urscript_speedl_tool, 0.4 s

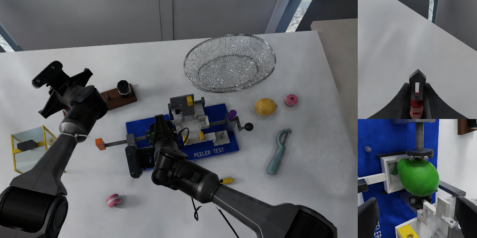R -41 757 271, -11 84 53, -18 -54 82, 78. L -333 717 412, -65 57 50, 62 1 79, 14. Camera 893, 0 91 41, 100 0 0

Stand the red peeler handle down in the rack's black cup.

speedl(in_tool([0.000, 0.000, 0.000, 0.00, 0.00, 0.00]), a=5) # right
rq_move(56) # right
speedl(in_tool([-0.032, 0.005, 0.026, -0.03, 0.01, -0.05]), a=5) # left
rq_move(255) # left
